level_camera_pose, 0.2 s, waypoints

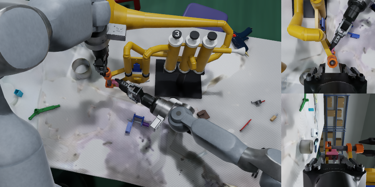R -93 874 450, -84 1 55, -1 -100 0, 35. L -132 779 453, -1 100 0, -5 0 -100, 39. Camera 1046, 0 91 42, 100 0 0
R477719362416501555499400500035 L467695363499600500495500400039

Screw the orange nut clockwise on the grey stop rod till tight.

R477719362416501555499400500000 L468695363500600500480500402040
